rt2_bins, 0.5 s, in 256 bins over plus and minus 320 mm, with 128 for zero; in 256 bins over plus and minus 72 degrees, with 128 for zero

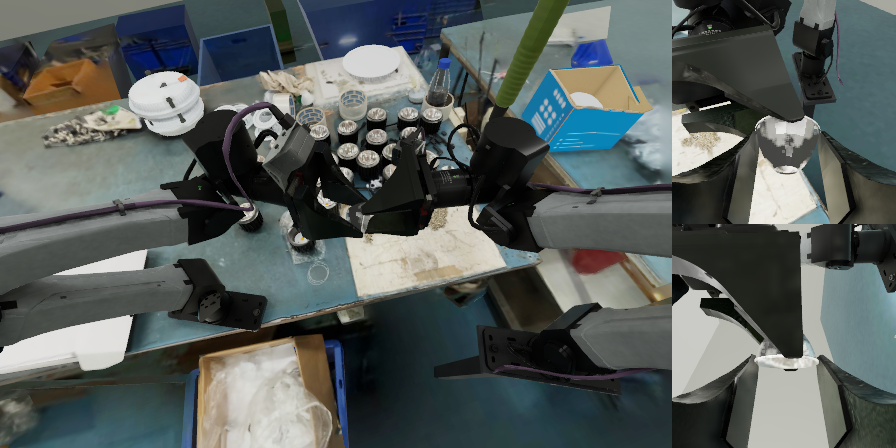R 124 11 233, -20 98 -2, -1 -2 -100, 47. L 121 27 235, -14 -99 -1, -99 14 1, 47. Camera -89 0 571, 49 15 -86, 16 -98 -8

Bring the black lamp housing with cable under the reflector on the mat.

0 127 124 127 127 129 128 136 136 140 127 129 128 135 3
